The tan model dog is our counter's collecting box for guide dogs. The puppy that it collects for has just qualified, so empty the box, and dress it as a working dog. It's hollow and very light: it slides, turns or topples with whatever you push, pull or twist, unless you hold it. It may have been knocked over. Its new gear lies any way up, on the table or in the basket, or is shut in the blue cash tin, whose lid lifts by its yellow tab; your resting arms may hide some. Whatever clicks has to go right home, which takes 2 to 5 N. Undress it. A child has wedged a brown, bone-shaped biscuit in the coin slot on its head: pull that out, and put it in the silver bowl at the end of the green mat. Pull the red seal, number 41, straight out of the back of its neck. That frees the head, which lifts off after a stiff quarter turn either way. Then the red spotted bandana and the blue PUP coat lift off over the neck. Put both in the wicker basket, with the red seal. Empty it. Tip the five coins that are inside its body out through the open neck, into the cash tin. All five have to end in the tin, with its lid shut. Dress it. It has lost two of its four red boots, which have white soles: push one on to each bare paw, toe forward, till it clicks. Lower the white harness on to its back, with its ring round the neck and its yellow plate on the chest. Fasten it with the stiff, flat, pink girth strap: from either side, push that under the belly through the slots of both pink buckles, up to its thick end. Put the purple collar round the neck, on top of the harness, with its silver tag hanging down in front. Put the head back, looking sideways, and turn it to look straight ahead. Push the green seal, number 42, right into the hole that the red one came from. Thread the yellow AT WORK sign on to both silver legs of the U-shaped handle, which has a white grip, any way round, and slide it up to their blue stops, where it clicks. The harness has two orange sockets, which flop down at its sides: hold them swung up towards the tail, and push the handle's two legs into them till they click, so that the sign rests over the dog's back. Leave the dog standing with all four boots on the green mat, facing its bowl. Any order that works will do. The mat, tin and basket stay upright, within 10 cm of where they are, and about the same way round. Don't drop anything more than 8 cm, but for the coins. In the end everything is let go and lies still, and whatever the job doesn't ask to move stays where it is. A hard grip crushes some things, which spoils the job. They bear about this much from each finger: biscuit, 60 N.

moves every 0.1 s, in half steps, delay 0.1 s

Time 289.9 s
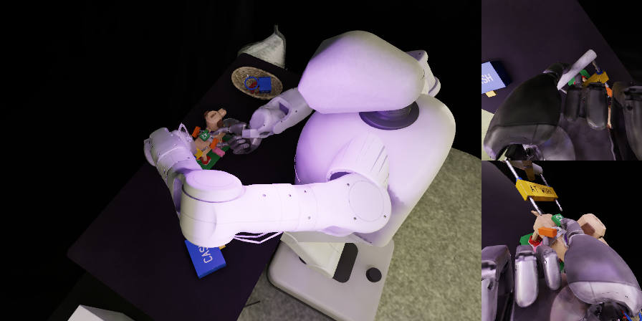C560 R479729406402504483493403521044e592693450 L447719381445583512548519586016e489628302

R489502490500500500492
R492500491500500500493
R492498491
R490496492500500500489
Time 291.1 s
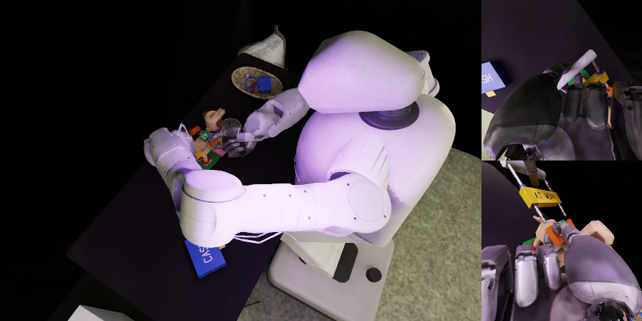C560 R475729402401503483493403521012e586692449 L447719381445583512548519586016e489628302

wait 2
L501502502500500496490
L504504502499500494490
L506504506498500492490
L506502506499500491490e504478535
L505502504500500493490e506470538
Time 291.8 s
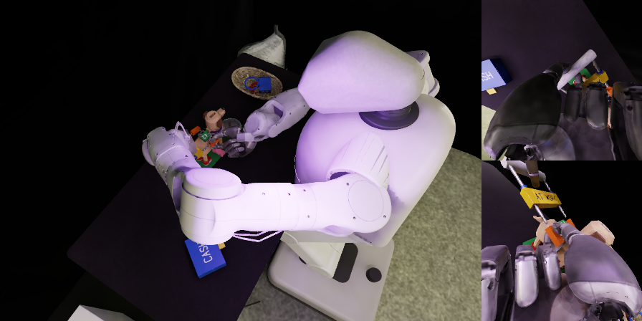C560 R475729402402503483493403521012e586692449 L448720381450586511548517586016e489627304

L502500503
L503502505
L504502507e506482526
L504502507e509476534
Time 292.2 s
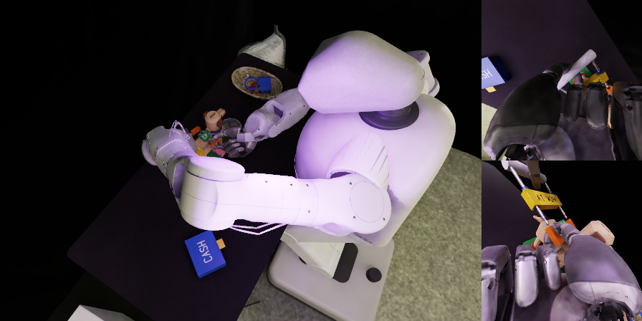C560 R475729402402503483493403521012e586692449 L448720382451586511548516586016e490624309

L504500507
L504502507
L504502507e508484528
L504502507e511480533
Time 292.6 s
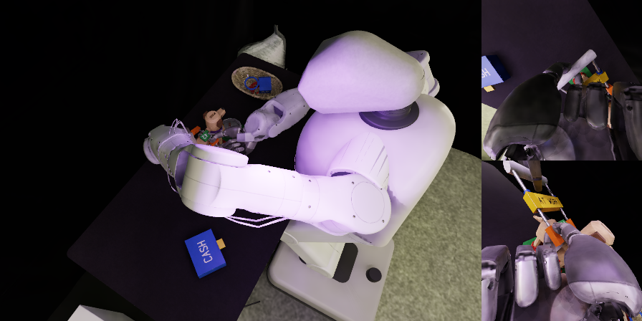C560 R475729402402503483493403522012e586692449 L449721383451586511548516586016e491621313

L505500509
L506502506
L504502507
L504502507e507490524
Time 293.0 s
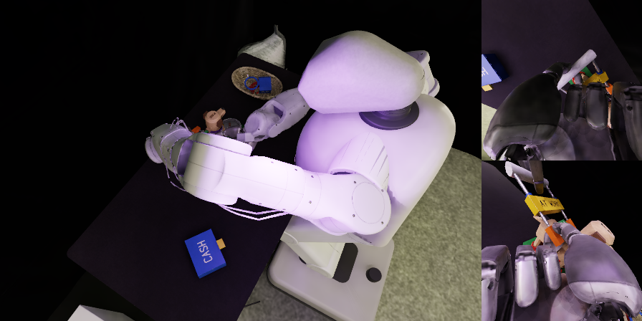C560 R475729402402503483493403522012e586692449 L450721384451586511548517586016e492619317

L504502507e508488525
L504500507
L504500507
L504502507
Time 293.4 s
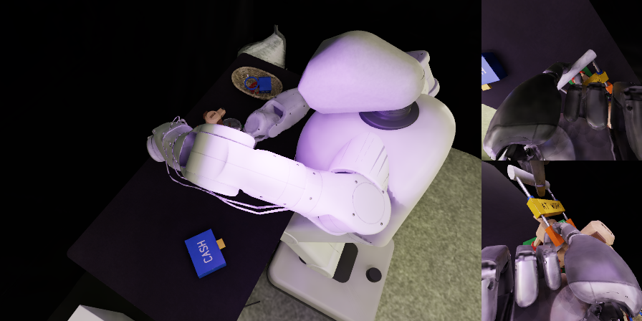C560 R475729402402503483493403522012e586692449 L450721385451586511548517586016e493618321

L505502509
L505502509e506494517
L504502507e507494519
L504500507
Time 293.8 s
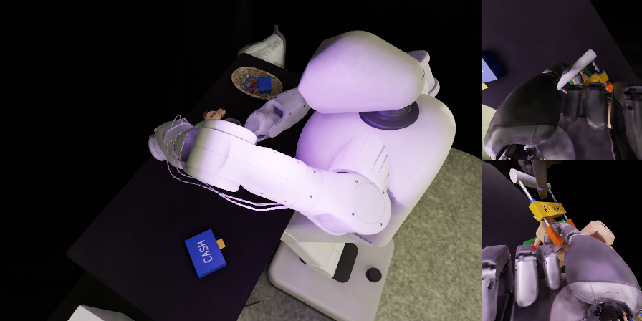C560 R475729402402503483493403522012e586692449 L451722387450586511548517586016e493617322

L505500509
L505502509
L505502509
L504502507
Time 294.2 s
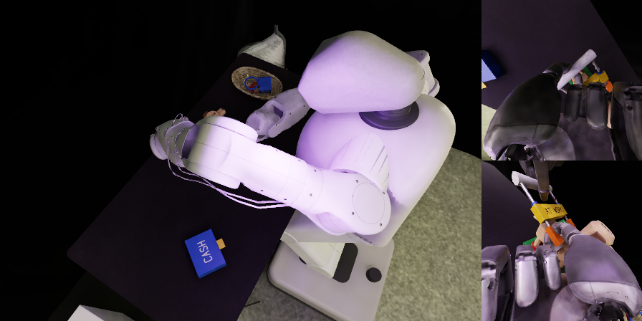C560 R475729402402503483493403522012e586692449 L452722388450586511548517586016e494617324

L504502507
L504502507
L504500507e505496513
L504500507e507494515
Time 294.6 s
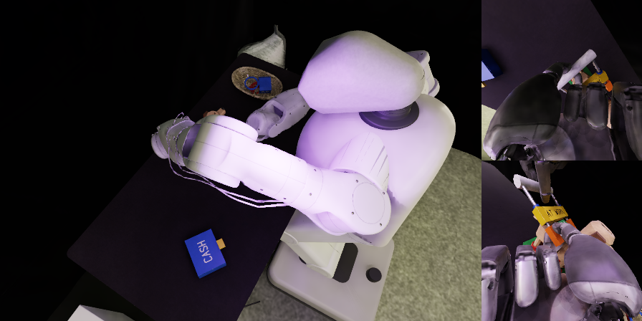C560 R475729402402503483493403522012e586692449 L452722389450586511548517586016e494617325

L505502509
L506502506
L507502508
L508502509
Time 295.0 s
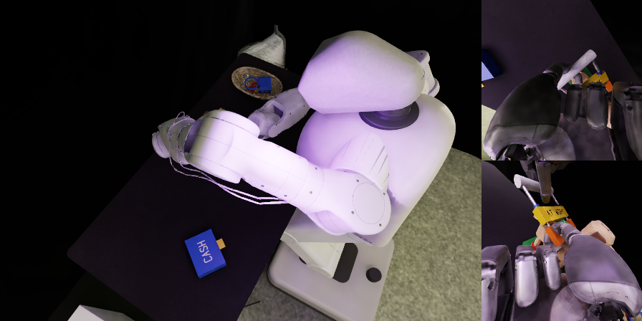C560 R475729402402504483493403521012e586692449 L452723389450586511548517586016e495617326

L508502509
L500500500500500500490
hold
hold
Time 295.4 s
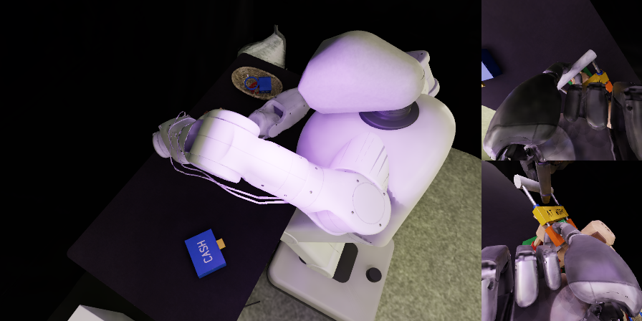C560 R475729403402504483493403521012e586692449 L453723389449586510548518586016e495616326

hold
R499498498500500500524
R499498498500500500524
R499498498500500500518
hold
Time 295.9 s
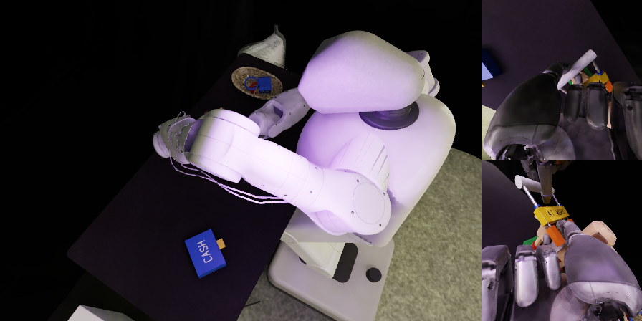C560 R475730402402504483492403522031e587692449 L453723389450586511548518586016e494617326

hold
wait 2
R512500504 L499508498507500496490
R525498506 L497518495513500490490
R533500508 L496522493516500488490
